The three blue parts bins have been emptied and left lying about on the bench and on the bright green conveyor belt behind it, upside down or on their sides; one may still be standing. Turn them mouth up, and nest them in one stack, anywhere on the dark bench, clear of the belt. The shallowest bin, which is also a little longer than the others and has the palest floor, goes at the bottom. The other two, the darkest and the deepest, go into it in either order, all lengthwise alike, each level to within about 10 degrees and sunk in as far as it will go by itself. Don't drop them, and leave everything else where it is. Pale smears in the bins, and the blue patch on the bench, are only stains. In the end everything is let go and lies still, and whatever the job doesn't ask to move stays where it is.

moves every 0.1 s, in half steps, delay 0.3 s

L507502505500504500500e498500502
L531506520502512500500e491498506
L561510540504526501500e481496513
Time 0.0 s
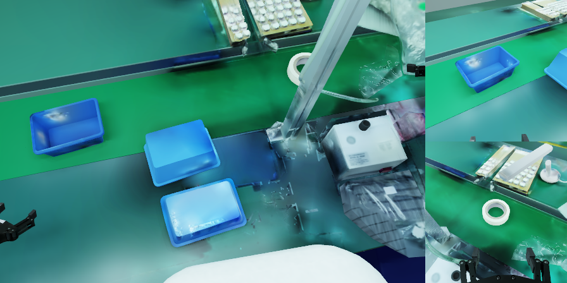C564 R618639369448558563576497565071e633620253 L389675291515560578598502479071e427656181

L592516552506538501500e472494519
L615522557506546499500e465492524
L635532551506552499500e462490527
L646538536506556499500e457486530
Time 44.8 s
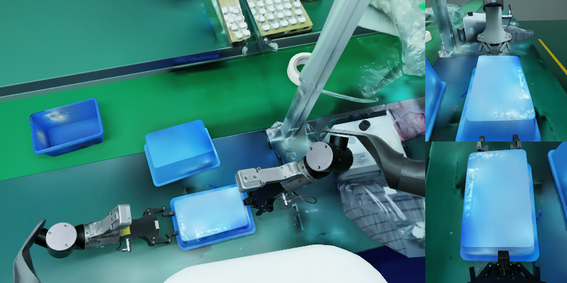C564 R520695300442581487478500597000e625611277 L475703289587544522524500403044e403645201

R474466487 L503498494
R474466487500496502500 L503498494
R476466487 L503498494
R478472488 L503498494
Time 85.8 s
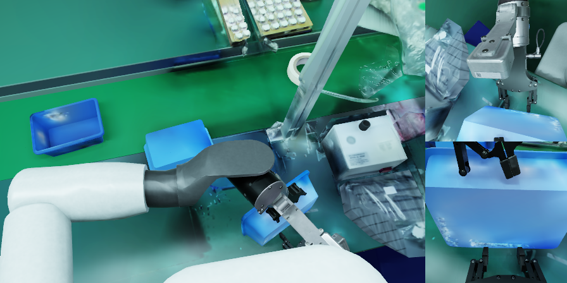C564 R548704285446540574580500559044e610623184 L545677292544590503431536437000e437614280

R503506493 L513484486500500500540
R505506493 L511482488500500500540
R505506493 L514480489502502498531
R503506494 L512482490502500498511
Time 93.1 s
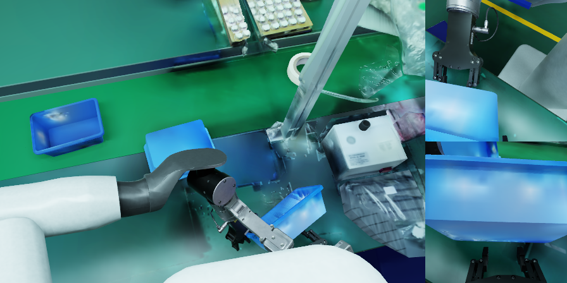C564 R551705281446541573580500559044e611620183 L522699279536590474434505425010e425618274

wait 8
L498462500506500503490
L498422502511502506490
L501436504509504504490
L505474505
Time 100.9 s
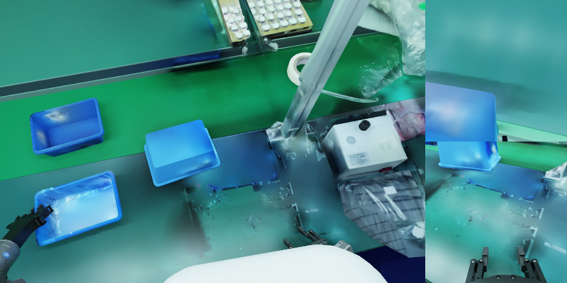C564 R551705281446541573580500559044e611620183 L389696297496565576406524475010e405630173

L500510502
L500500500
L500500500
hold
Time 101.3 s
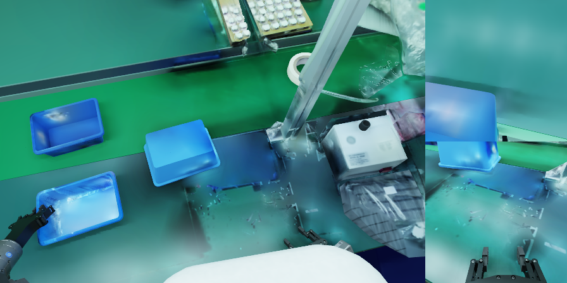C564 R551705281446541573580500559044e611620183 L389698298496565576406524475010e405630173

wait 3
L500500500500500500530
L500500500500500500530
L500502500500500500524
L500500500500500500507
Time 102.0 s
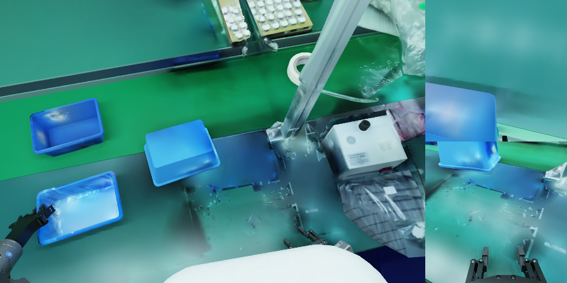C564 R551705281446541573580500559044e611620183 L389698298496565576406524475012e405630173

hold
hold
hold
L498458491
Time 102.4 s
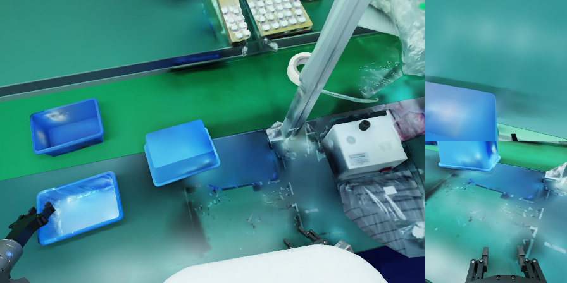C564 R551705281446541573580500559044e611620183 L389698298496565576406524475039e405630173

L495416483
L494394487
L498394491
L498436498
L498478500
hold
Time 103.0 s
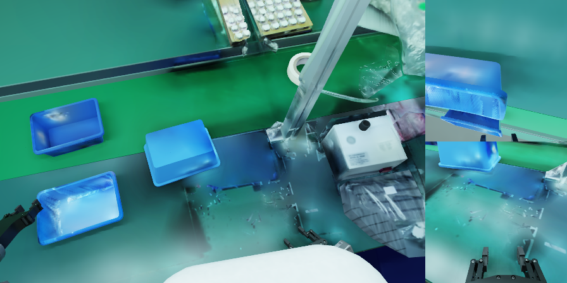C564 R551705281446541573580500559044e611620183 L388679295497565576406525475039e406627169

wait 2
L502502502e500502502
L500506508500498498500e499508506
L502508521503496496500e499518514
L504510531505494495500e497526524
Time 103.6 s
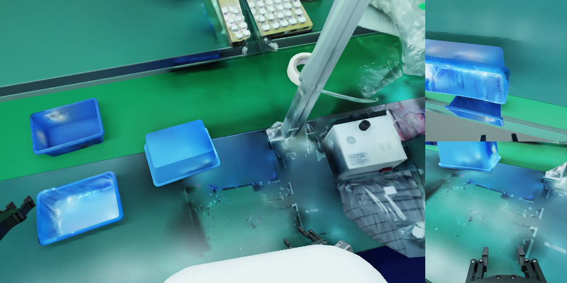C564 R551705281446541573580500559044e611620183 L388676296496565576406524475039e406627168

L508512542505494493500e496534532
L511516551504492491500e494538542
L514514562504492491500e492542551
L521512571504494491500e490542561
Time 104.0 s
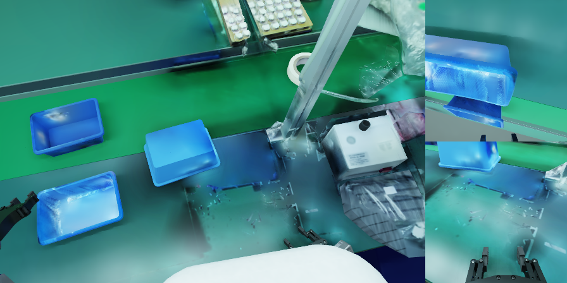C564 R551705281446541573580500559044e611620183 L389679301496564577408528472039e406631173

L528510579504496491500e489538569
L532506586503496494500e487534577
L536502588501498496500e488528583
L537496591e487522587
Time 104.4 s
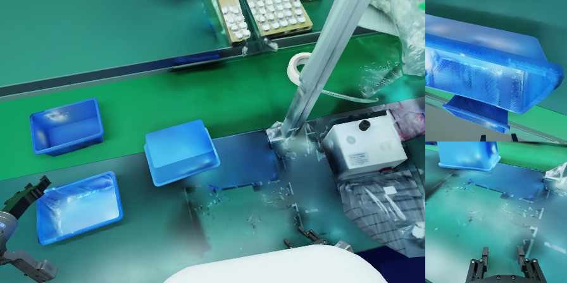C564 R551705281446541573580500559044e611620183 L393683313496563577412534467039e404639184

L535490590500500502500e486512591
L534484586497500506500e484502591
L529478581497500507500e485494589
L522472578498500512500e488486585
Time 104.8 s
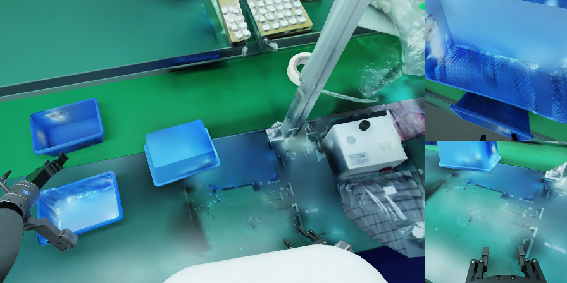C564 R551705281446541573580500559044e611620183 L399684328496564576413535466039e402643198

L515468570497500514500e486480581
L508464563497500514500e488474573
L500462555497498516500e489470565
L495464546499498516500e491470557
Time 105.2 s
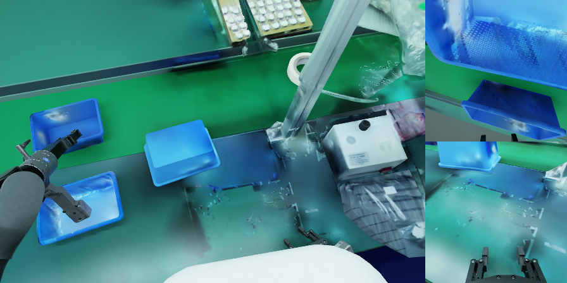C564 R551705281446541573580500559044e611620183 L405681344490567574411527464039e399641217

L493466537499498514500e493470546
L490472529498498512500e495474538
L490474522500498510500e497480528
L493484513501498506500e497488516
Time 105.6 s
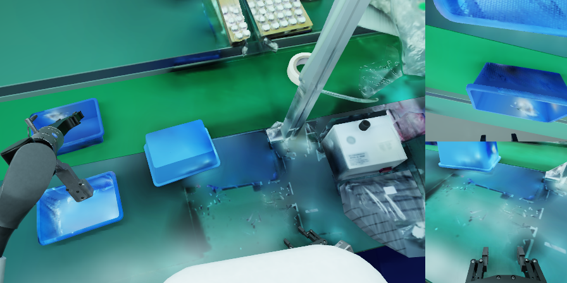C564 R551705281446541573580500559044e611620183 L404675352483567572409518462039e397636227

L497492506e498494508
hold
hold
hold
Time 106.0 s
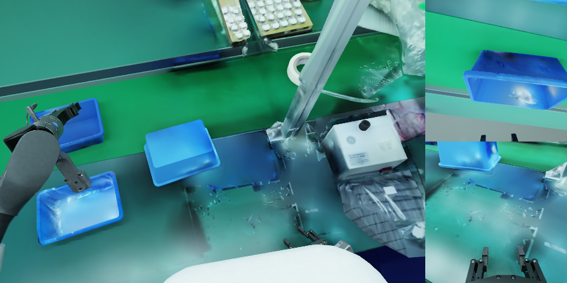C564 R551705281446541573580500559044e611620183 L403671356478567571409512461039e397633232

hold
L503510505496500499500e502500509
L520536512488502498500e512500533
L544564523476504497500e525498562
L561576532467506502500e538490589
L564566539466508510500e547476605
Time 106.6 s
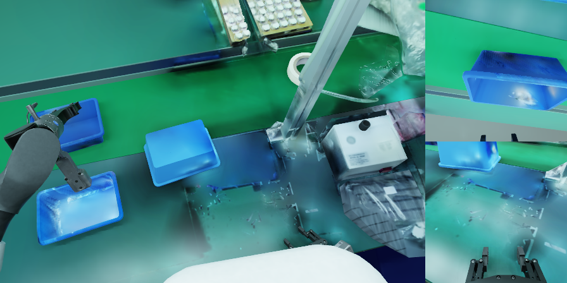C564 R551705281446541573580500559044e611620183 L404674357479569569409511461039e398632237

L555544541466510516500e554460608
L535516541471508523500e558450601
L513488539477504526500e554444588
L500474533483504525500e546448566
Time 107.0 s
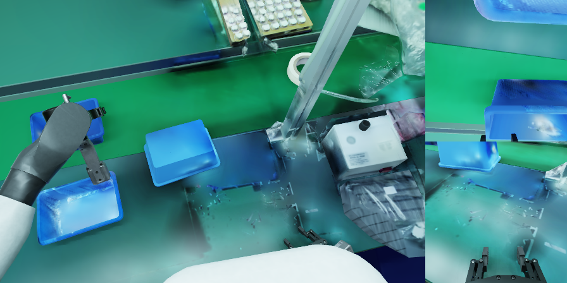C564 R551705281446541573580500559044e611620183 L416689362478584550407497464039e406628253

L493474523492502519500e529466538
L496486511498500508500e511486514
L499496504
L500500500
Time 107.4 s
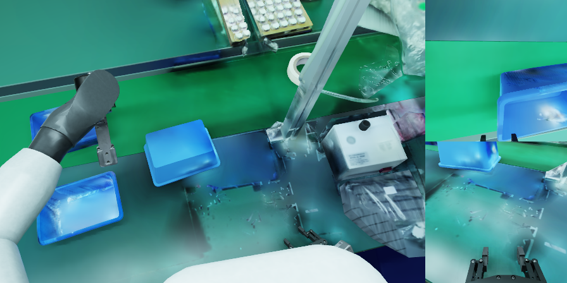C564 R551705281446541573580500559044e611620183 L417687368466585540408478468039e415620266

hold
hold
hold
hold
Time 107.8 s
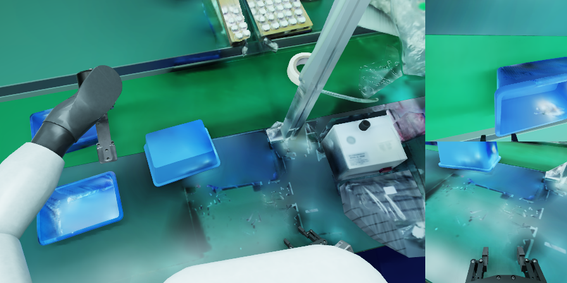C564 R551705281446541573580500559044e611620183 L417686369465585540408478467039e416619268

L498508502
L496516501
L494520501
L498520502498500500500
L498516502
L496514501
L496514501
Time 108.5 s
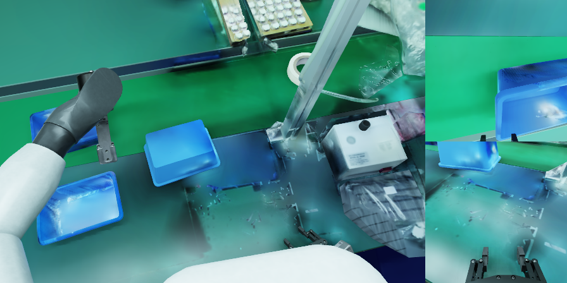C564 R551705281446541573580500559044e611620183 L416689369466585540408478468039e416620268

L496514499
L498514500
L498512502
L498510502
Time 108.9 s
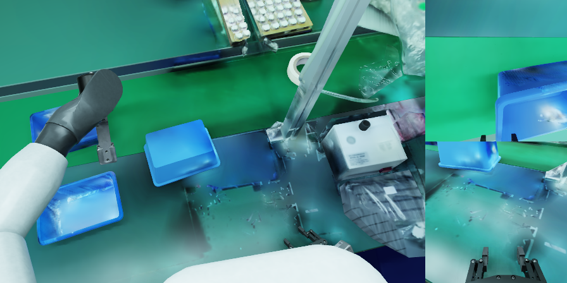C564 R551705281446541573580500559044e611620183 L415691370466585540408478468039e417620268

L498508500
L498510500
L498512502
L498512502
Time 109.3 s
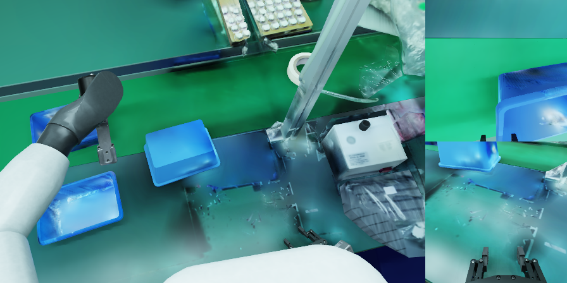C564 R551705281446541573580500559044e611620183 L415693370466585540408478468039e418621269

L498512502
L496512501
L496512499
L498510500
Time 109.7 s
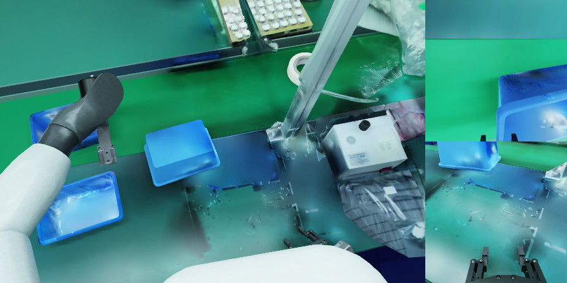C564 R551705281446541573580500559044e611620183 L414694370466585540408478468039e419621269

L500506500500500500460
L500502500500502500460
L500502500500500500473
L498502500500500500491
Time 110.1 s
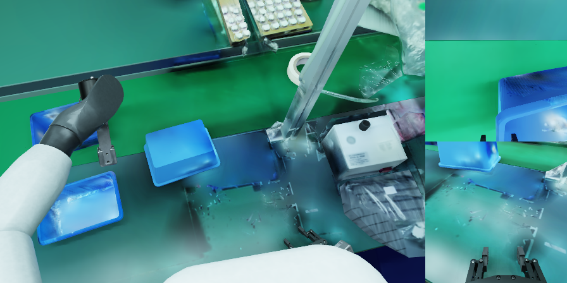C564 R551705281446541573580500559044e611620183 L414696371466585540408478468027e419621269

L498502498500500500491
L498502498500500500491
hold
hold
hold
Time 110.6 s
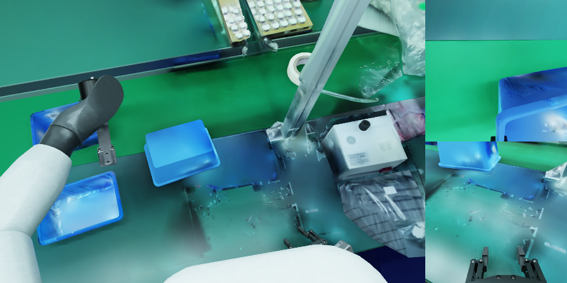C564 R551705281446541573580500559044e611620183 L414696371466585540408478468009e418621269

hold
L500462500502502500491
L500422500502504498491
L500430508505504497491
L502464511
L503492505
L503494505
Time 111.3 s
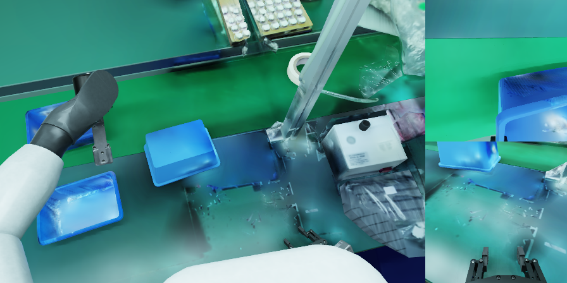C564 R551705281446541573580500559044e611620183 L414687370467585541407479469009e416619268

L504494503
L502492502
L502494502
L500496502
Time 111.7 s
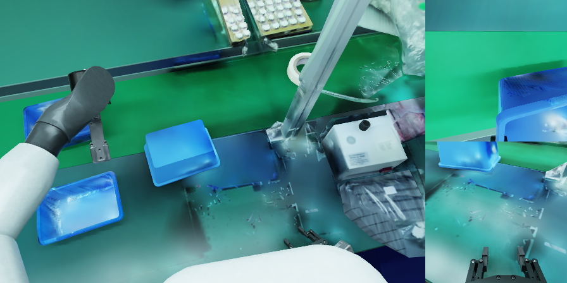C564 R551705281446541573580500559044e611620183 L414687370468585542407480469009e415618267

hold
hold
L503492505502502500491e500496500
L514478511506504503491e496488501
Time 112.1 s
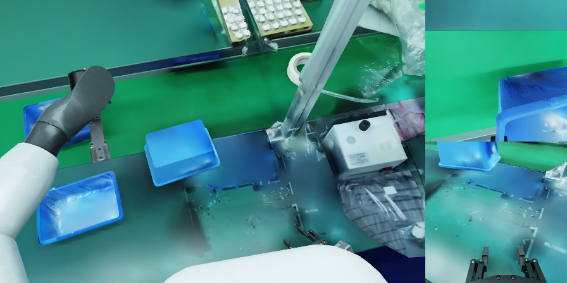C564 R551705281446541573580500559044e611620183 L414687370468585542407480470009e415618267

L528458516511506504491e490476500
L542442516515510505491e482464499
L549434510517512505491e478454496
L555434498517514505491e475444493
L557442480513514505491e474438489
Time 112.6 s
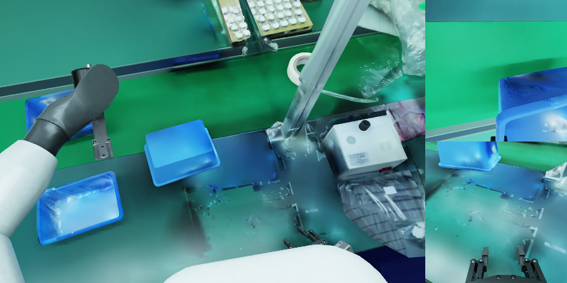C564 R551705281446541573580500559044e611620183 L419679373468581549406480472009e413613267

L553456457509512506491e472434484
L547474436507508505491e472432478
L535492415502506502491e473432472
L522506394496502501491e472434468
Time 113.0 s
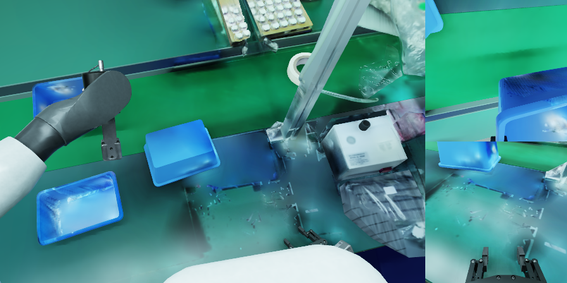C564 R551705281446541573580500559044e611620183 L431668369471575559404481478009e408602265

L507516381492496500491e474438464
L498526371488494498491e477444463
L489530367486492499491e479450461
L485528369486488499491e483458462
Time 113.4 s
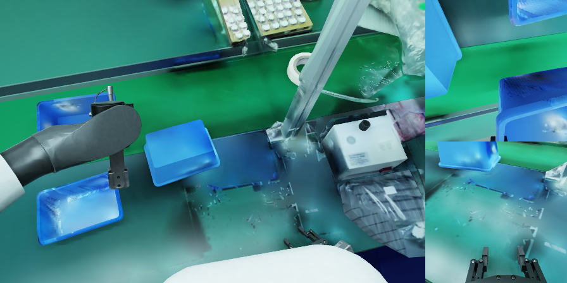C564 R551705281446541573580500559044e611620183 L437669349472576558404481479009e403590259

L485524379486488497491e484466466
L487520398488490498491e488472469
L489514422490490498491e492480478
L493508452494494499491e496488487
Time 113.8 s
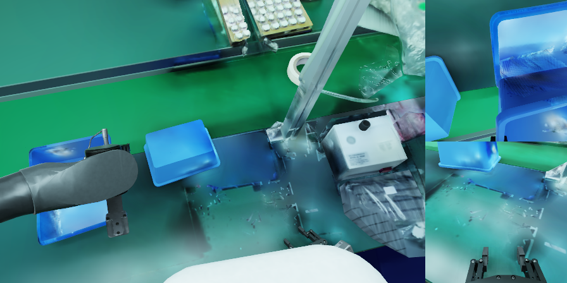C564 R551705281446541573580500559044e611620183 L435675323469582548406480473009e399581252

L496502481e499496496
L499500496
hold
hold
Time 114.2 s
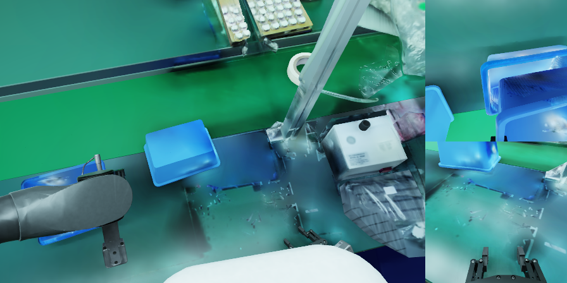C564 R551705281446541573580500559044e611620183 L434677312468585543407480470009e398578249

hold
L498504500
L498508500
L498512500
L500514500
L500514500498498500491e495522503
L498514500e494524501
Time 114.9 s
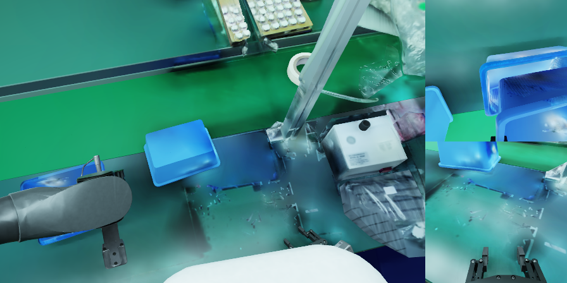C564 R551705281446541573580500559044e611620183 L433678312468584543407480470009e397578249

L498514498
L498512500
L500512500
L500512500
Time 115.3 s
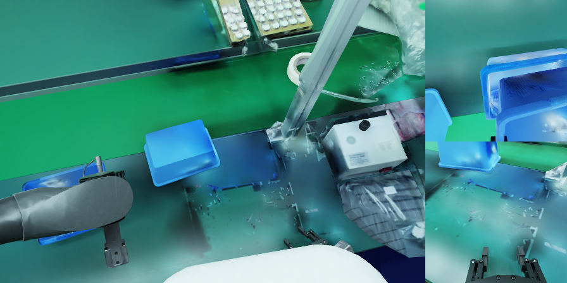C564 R551705281446541573580500559044e611620183 L433680312467585542407480469009e397581249

L500510500
L500510500e496516501
L500512498e496518501
L501514496
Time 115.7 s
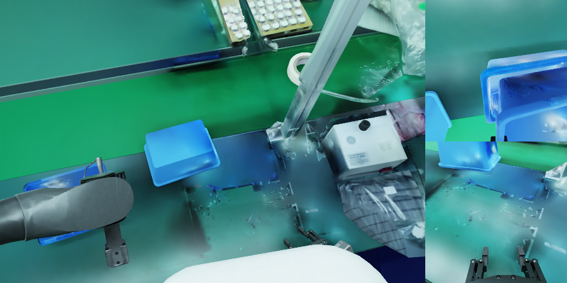C564 R551705281446541573580500559044e611620183 L433681312467585542407480469009e397582250

L498512498
L500512500
L500514500
L500514500
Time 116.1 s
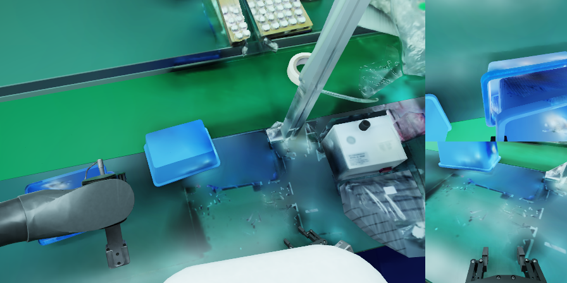C564 R551705281446541573580500559044e611620183 L433683312467585542407480469009e397584250

L500512498
L500512498
L500514498
L500510498e498516502
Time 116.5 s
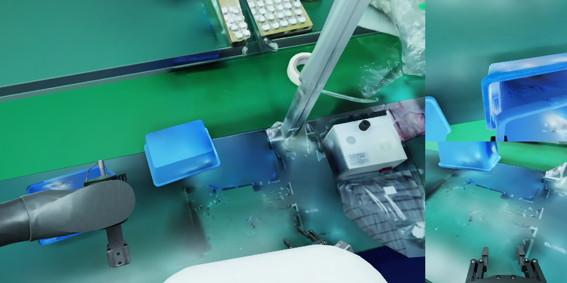C564 R551705281446541573580500559044e611620183 L433685312467585542407480469009e397585250

L500510498e498518500
L500512498
L500514498
L500512500
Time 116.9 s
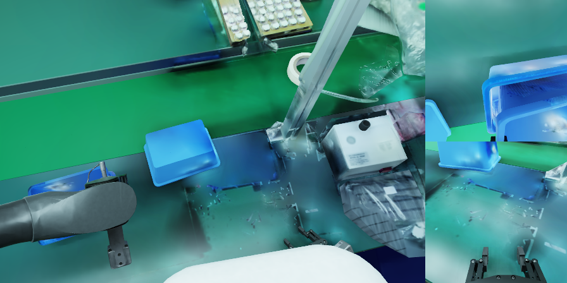C564 R551705281446541573580500559044e611620183 L433686312467585542407480469009e397586251

L502512500
L500514498
L500514498
L500514498
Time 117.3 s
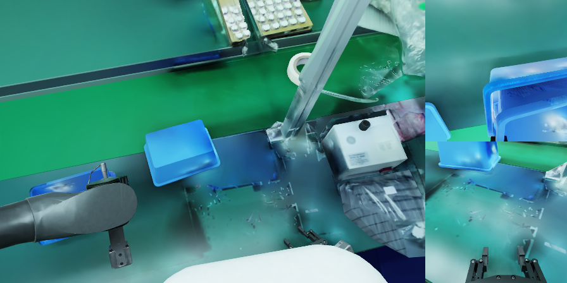C564 R551705281446541573580500559044e611620183 L433688312467585542407480469009e397588251

L500514498
L500514498
L501512496
L501512496e498516500
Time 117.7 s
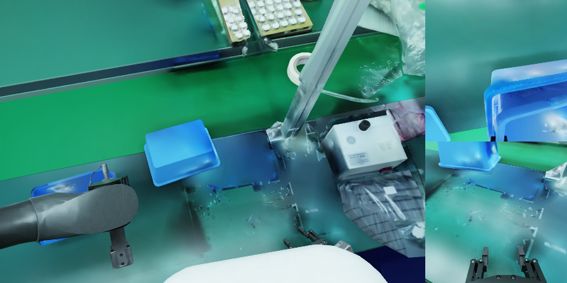C564 R551705281446541573580500559044e611620183 L433690313467585542407480469009e397589252

L500500500
L500500500500500500491
hold
hold
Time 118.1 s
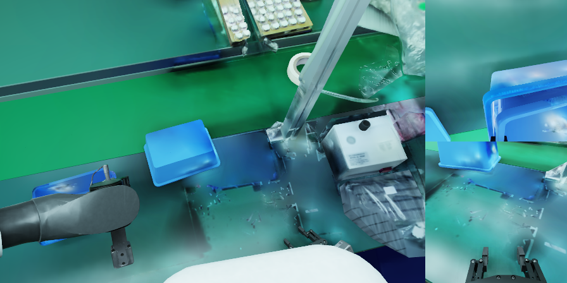C564 R551705281446541573580500559044e611620183 L433691313467585542407480469009e397590252

hold
hold
L500502498500500500531
L500502498500500500531
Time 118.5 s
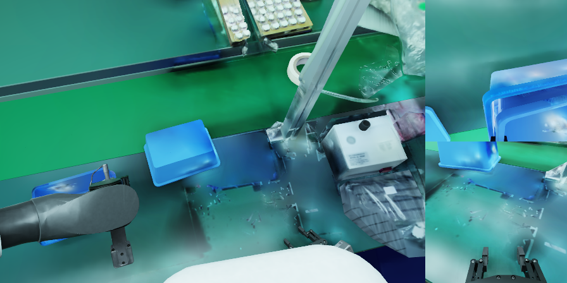C564 R551705281446541573580500559044e611620183 L433691313467584542407480469009e397590252

L500502498500500500525
L500502500500500500507
hold
hold
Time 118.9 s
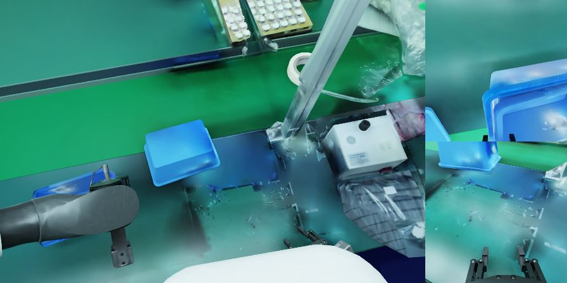C564 R551705281446541573580500559044e611620183 L433691313467584543407480469038e397590252

hold
L505454497
L509410494
L510382502
L505380505
L502378509e499428461
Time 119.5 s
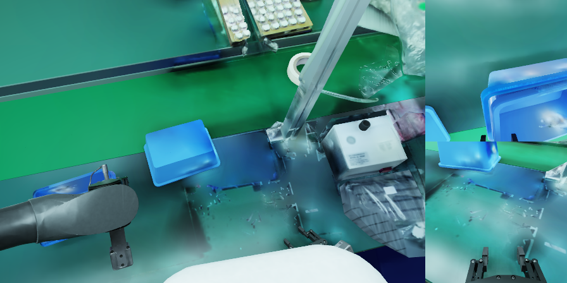C564 R551705281446541573580500559044e611620183 L433684311467585541407479469039e396587249

L502378509e507420463
L498422510
L498468508
L500496500
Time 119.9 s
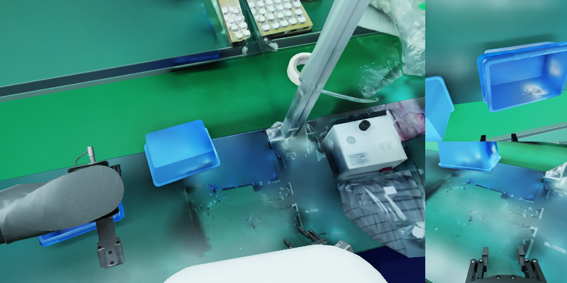C564 R551705281446541573580500559044e611620183 L434661311468585541407480469039e395577243

hold
hold
L499500504e502500502
L499506516496500497500e504502509
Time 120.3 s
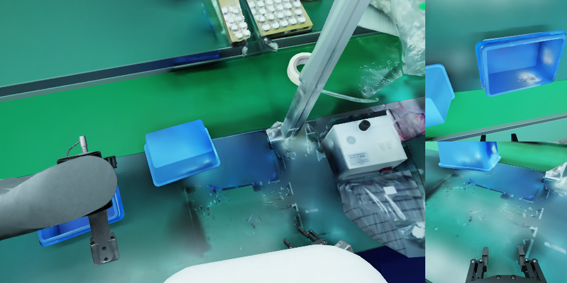C564 R551705281446541573580500559044e611620183 L434657312467584543407480469039e395572241

L500514533495502495500e508504522
L503524547493502495500e514508533
L505532558489500492500e520512545
L509538567488500488500e525518552
L513542572487502485500e526522554
L518548575485502483500e532528557
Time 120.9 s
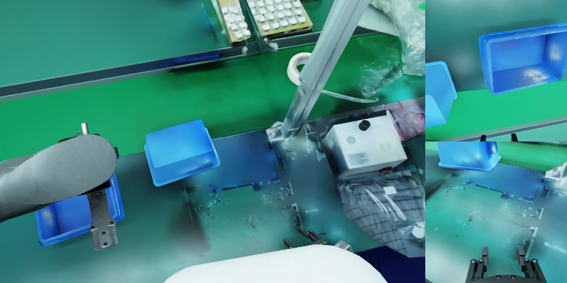C564 R551705281446541573580500559044e611620183 L435661321472588538406482471039e398574247

L524552576486500479500e535534560
L531556571486500477500e538540558
L536556566488500475500e540544555
L544554559489498473500e541548551
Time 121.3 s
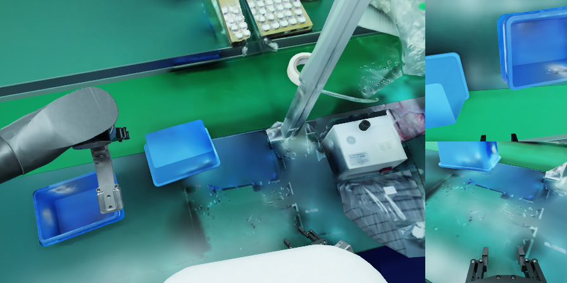C564 R551705281446541573580500559044e611620183 L439670335484594529404492474039e404579257

L545550552489498473500e542550547
L546546546489498473500e541550541
L546540537491496474500e538546534
L541534528492496476500e534540527
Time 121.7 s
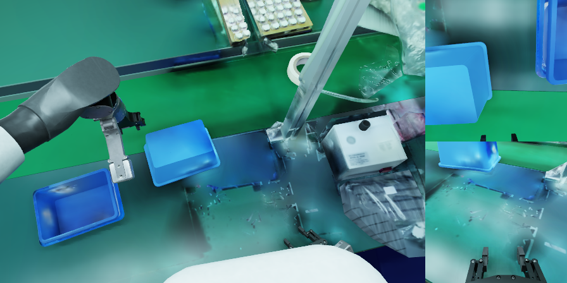C564 R551705281446541573580500559044e611620183 L447681347502598521404508474039e412587267

L535526521494498480500e529534520
L526520515495498485500e522528514
L517512509498498491500e515518509
L507506503e506508503
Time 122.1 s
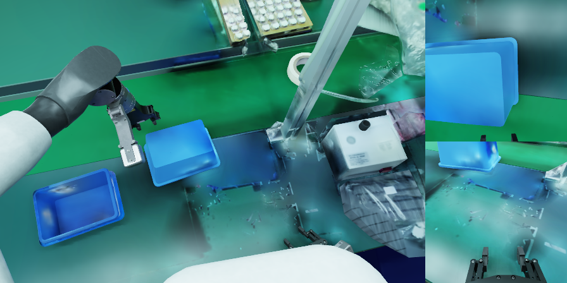C564 R551705281446541573580500559044e611620183 L455687354518597516407522472039e418595273

L506502501
hold
hold
hold
